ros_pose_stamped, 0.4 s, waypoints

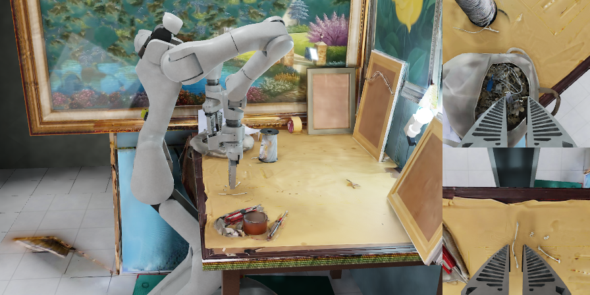R 69 1 45, -1 0 -100, 3 100 0, 25. L 51 443 103, 4 3 -100, -72 -69 -5, 39. Base. Camera -171 -1703 823, 11 93 -34, 99 -12 0
right_pose: {position: {x: 0.0693, y: 0.0008, z: 0.0453}, orientation: {x: -0.013, y: -1.000, z: 0.001, w: 0.003}}
right_gripper: {position: 0.0251}
left_pose: {position: {x: 0.0510, y: 0.4432, z: 0.1025}, orientation: {x: -0.920, y: 0.392, z: -0.010, w: 0.022}}
left_gripper: {position: 0.0386}
base: {forward: 0.0000, left: 0.0000, turn_left: 0.000}

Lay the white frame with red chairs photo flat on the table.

right_pose: {position: {x: 0.1051, y: -0.0215, z: 0.1038}, orientation: {x: 0.034, y: -0.999, z: 0.025, w: -0.023}}
right_gripper: {position: 0.0421}
left_gripper: {position: 0.0394}
base: {forward: -0.0001, left: 0.0000, turn_left: 0.000}
